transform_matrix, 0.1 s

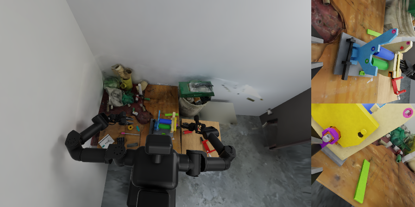R 397 -248 93, 28 82 -50, 68 -54 -50, 37. L 339 251 221, 15 -76 -63, -98 -20 0, 30. Camera -85 14 1424, 47 2 -88, 9 -100 2
right matrix: 0.676 0.680 0.285 0.397 0.200 -0.540 0.817 -0.248 0.710 -0.495 -0.501 0.093; gripper: 0.037
left matrix: 0.125 -0.980 0.153 0.339 -0.616 -0.197 -0.763 0.251 0.778 0.001 -0.628 0.221; gripper: 0.030

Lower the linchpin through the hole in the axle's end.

right matrix: 0.766 0.558 0.319 0.397 0.141 -0.630 0.764 -0.257 0.627 -0.540 -0.561 0.091; gripper: 0.036
left matrix: 0.124 -0.980 0.153 0.339 -0.615 -0.197 -0.763 0.251 0.779 0.000 -0.628 0.221
